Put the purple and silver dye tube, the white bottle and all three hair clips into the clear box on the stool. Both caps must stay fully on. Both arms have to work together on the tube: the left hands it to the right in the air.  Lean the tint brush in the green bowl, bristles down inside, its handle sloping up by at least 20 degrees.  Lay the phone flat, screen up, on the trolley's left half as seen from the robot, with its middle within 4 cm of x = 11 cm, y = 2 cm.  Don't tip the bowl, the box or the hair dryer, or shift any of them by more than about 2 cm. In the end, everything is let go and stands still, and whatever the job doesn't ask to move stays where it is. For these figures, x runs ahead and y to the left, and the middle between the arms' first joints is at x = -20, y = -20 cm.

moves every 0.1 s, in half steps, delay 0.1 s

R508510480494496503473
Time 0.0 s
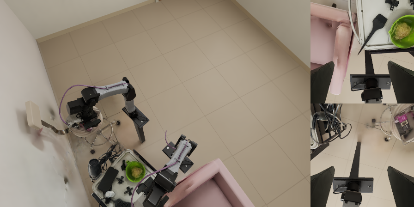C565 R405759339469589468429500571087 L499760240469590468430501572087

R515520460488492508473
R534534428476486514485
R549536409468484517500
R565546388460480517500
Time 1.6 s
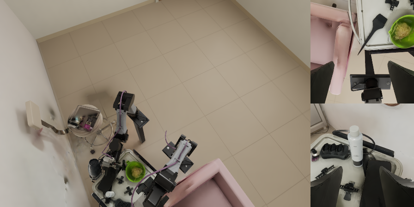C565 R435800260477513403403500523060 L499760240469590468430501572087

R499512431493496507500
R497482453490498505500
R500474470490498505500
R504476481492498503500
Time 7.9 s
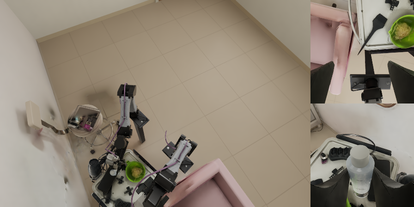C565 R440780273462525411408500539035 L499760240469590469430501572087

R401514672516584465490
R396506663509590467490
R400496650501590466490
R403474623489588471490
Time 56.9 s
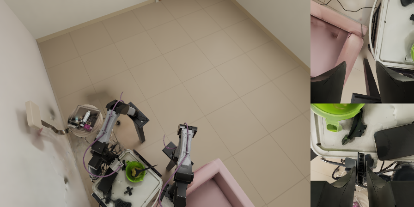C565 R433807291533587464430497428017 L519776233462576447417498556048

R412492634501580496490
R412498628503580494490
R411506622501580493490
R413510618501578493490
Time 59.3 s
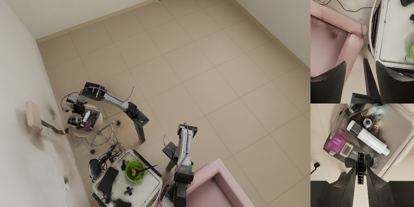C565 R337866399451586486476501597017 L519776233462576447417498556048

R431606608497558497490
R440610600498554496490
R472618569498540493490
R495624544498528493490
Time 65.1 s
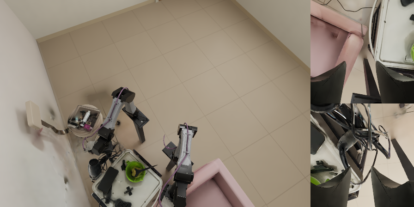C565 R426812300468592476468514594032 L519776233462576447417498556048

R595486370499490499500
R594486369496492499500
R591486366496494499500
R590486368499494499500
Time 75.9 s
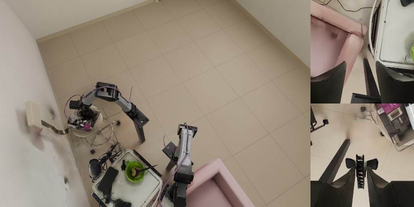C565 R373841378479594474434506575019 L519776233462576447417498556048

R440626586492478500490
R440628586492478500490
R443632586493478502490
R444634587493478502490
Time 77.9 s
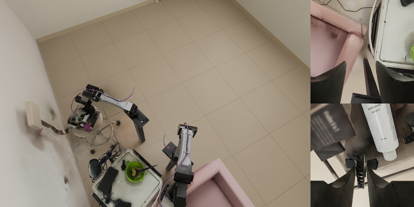C565 R353901409483594470422506563019 L519776233462576447417498556048

R504508496
hold
hold
R504502501
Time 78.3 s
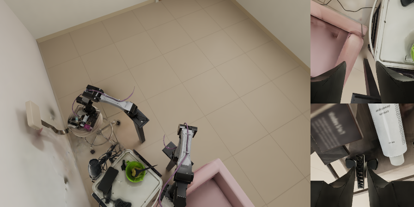C565 R353901408482593468422506563019 L519776233462576447417498556048

R504502501
R504502501
hold
R503502500
R503502500
R504502498
hold
R504502498500500497514
R506502500500500497514
R503502500499500499512
R503502500
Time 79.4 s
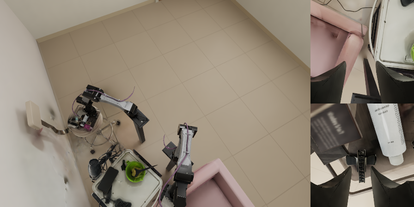C565 R353901409482593469422506563031 L519776233462576447417498556048

R503502500
hold
R481470509503500506500
R462440514505500513500
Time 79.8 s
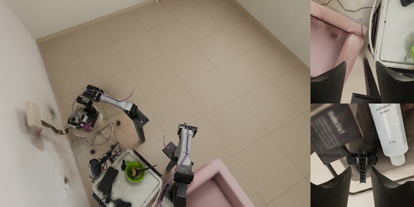C565 R353902409482593468423507563031 L519776233462576447417498556048

R458398516506500514500
R454358517506500517500
R464324494505496515500
R483314468503490511500
R514332429502484504500
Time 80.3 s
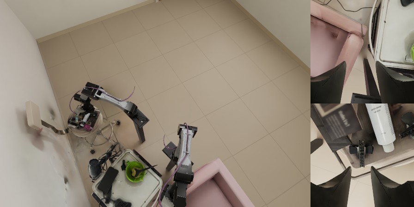C565 R353882409481593469422505563031 L519776233462576447417498556048

R530354397499478501500
R540368374496474499500
R542370372494476500500
R546370376494480500500
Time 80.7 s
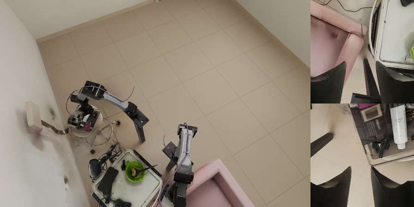C565 R362863391490593465415510552031 L519776233462576447417498556048

R554370376491482498500
R566374373490484493500
R574380372490484491500
R577382372490484491500
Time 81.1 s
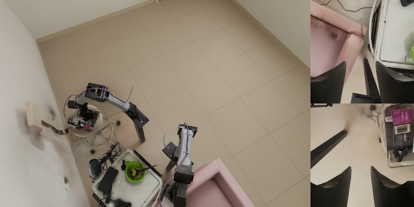C565 R374845372502592462411519542031 L519776233462576447417498556048

R577382372490486491500
R574386372490484493500
R574392372490482493500
R581402371490478493500
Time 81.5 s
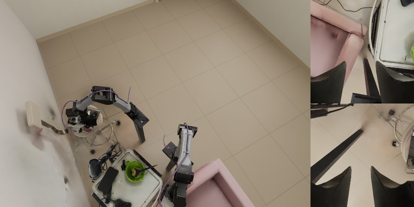C565 R388829353515590460409529531031 L519776233462576447417498556048

R581406371490476496500
R584414368490474499500
R585420366489472500500
R598436367489468498500
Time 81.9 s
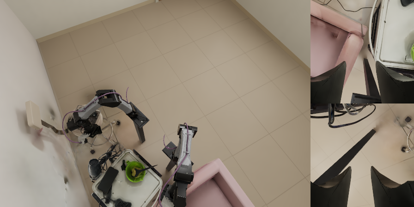C565 R404819333528588463408536514031 L519776233462576447417498556048

R607450370488466495500
R611456371488464495500
R611458371490464493500
R609464370493462493500
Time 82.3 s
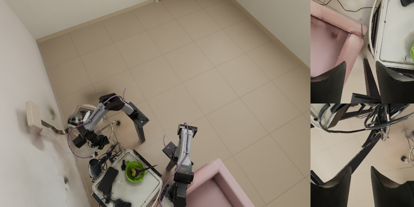C565 R422814313539586469408539491031 L519776233462576447417498556048

R608474371495460490500
R592496392497466494500
R576512409496474496500
R553522443496486499500
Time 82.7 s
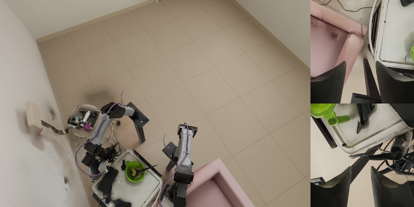C565 R438815296549585480414543473031 L519776233462576447417498556048

R537526460494494500500
R522512476494500500500
R518504492
R517502499
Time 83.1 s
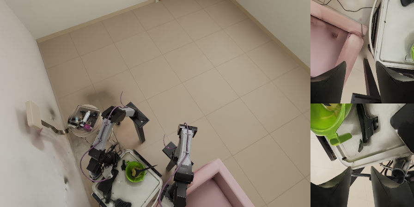C565 R440818291548585478414541471031 L519776233462576447417498556048

R515500498
R515502498
R515502498
R515500498
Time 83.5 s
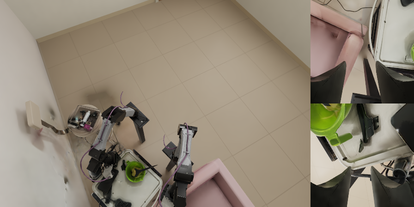C565 R441819291549585479414542471031 L519776233462576447417498556048

R510496498
R506496497
R501496499
R500496500
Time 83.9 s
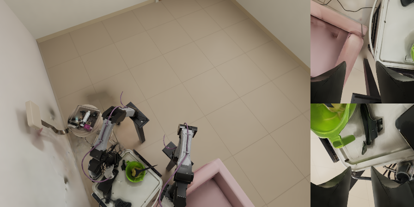C565 R442819291549584479415543470031 L519776233462576447417498556048

R500496500
R499494499
R499496499
R499494499
R499496499
R499496499
R499496499
R499496499
R503506497
R506516497
R514532497
R518540498
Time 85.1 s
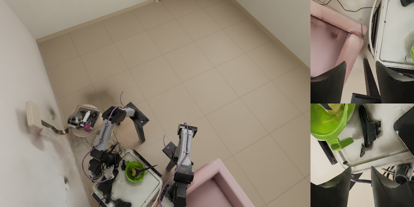C565 R443821290549584477414541469031 L519776233462576447417498556048

R521542498
R518544501506500497500
R517544502508500497500
R516544504508500497500
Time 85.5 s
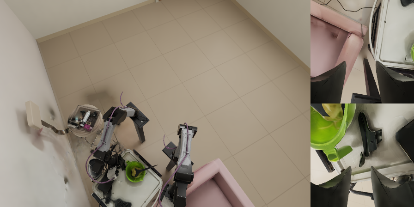C565 R445825288548584476414540467031 L519776233462576447417498556048

R513544507508502497500
R510540509510502495500
R507532510510502495500
R506528508508502497500
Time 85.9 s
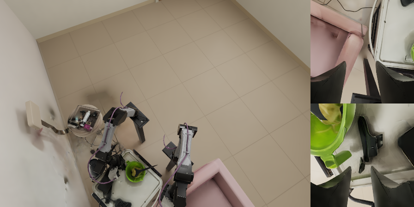C565 R447827287548584476414540468031 L519776233462576447417498556048

R506526508508500497500
R505526510508500497500
R505524510508500497500
R505524510508500497500
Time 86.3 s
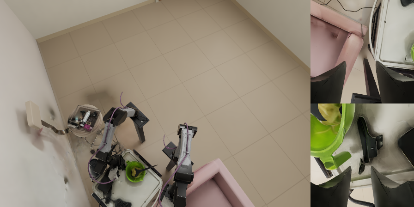C565 R447828287548584476414540468031 L519776233462576447417498556048

R503520508508500497500
R503512506
R502504504
hold
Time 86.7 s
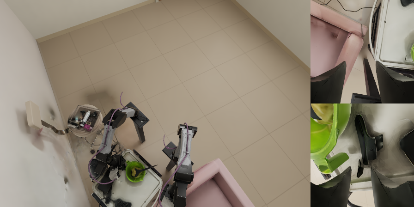C565 R447831288549584479415542469031 L519776233462576447417498556048

hold
hold
R499498499500500500469
R499498499500500500469
R499498499499500501487
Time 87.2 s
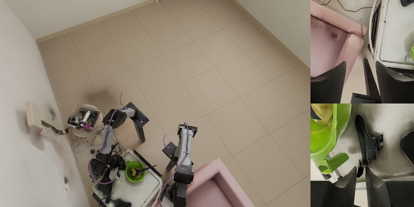C565 R447831288549584479415542469009 L519776233462576447417498556048

R499498499499500501492
R499498499499500501492
R500498500500500500492
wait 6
R484490485496502502492
R469482472492504503492
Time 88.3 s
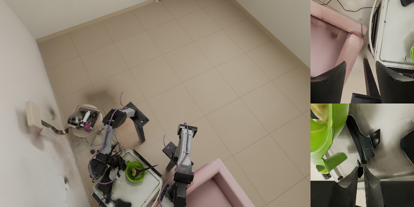C565 R447831289549584479415542469009 L519776233462576447417498556048

R453464462487504505492
R445452460486504506492
R433436463487504505492
R426428465489502506492
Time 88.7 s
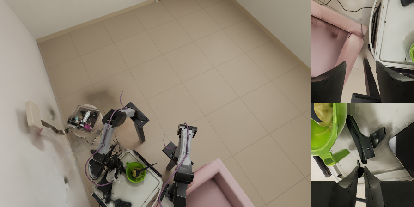C565 R442823284548584475413540469009 L519776233462576447417498556048

R424422470489502506492
R426422477489500506492
R441422535497510500492
R454424588504518496492
